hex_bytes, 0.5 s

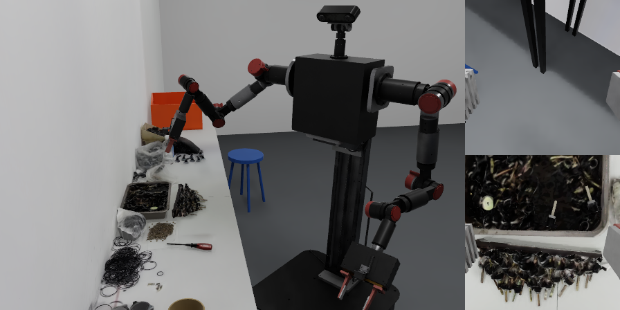R -288 595 1732, -40 91 -4, -12 -1 99, 70. L 345 791 954, -50 67 -55, -72 2 69, 70. Base. Camera 872, 0 34 94, 100 0 0

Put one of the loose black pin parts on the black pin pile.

81180481F8067F981B000800800800800800800000826804812
